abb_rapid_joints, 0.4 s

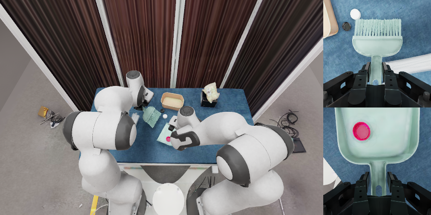R joints 29 -3 0 -159 -3 154 -78, 334 -71 88, -2 -4 -100, 90 -44 0, 33. L joints -10 4 5 -136 -5 144 67, 514 201 157, 6 -5 -100, -92 39 -7, 21. Camera -127 34 1165, 54 3 -84, 6 -100 0
T_ROB_R: MoveAbsJ [28.6,-2.6,-0.3,-158.5,-3.1,153.9,-77.6], vmax, fine, tool0;
T_ROB_R: g_MoveTo 33.0;
T_ROB_L: MoveAbsJ [-10.3,4.5,5.4,-136.4,-5.0,144.1,67.4], vmax, fine, tool0;
T_ROB_L: g_MoveTo 20.8;

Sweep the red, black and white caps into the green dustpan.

T_ROB_R: MoveAbsJ [25.2,5.8,-3.2,-149.2,-1.7,152.3,-87.1], vmax, fine, tool0;
T_ROB_R: g_MoveTo 0.0;
T_ROB_L: MoveAbsJ [-9.3,12.6,5.8,-125.1,-5.2,140.4,67.7], vmax, fine, tool0;
T_ROB_L: g_MoveTo 0.0;
